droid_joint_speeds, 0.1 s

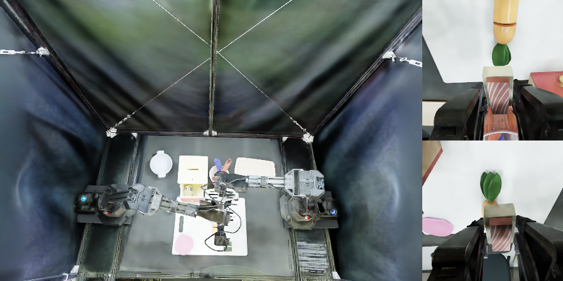R joints -8 15 6 18 70 76, -15 -54 119, -29 1 -96, 1 -100 -2, 35. L joints -10 38 -33 8 85 79, -50 -55 120, 16 -1 -99, 0 100 -1, 38. Camera -212 11 1236, 44 -1 -90, 2 -100 2

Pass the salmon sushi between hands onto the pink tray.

[0.00, 0.00, 0.01, 0.01, 0.00, 0.00, 0.64, 0.00, 0.00, 0.00, -0.01, 0.00, 0.00, 0.60]
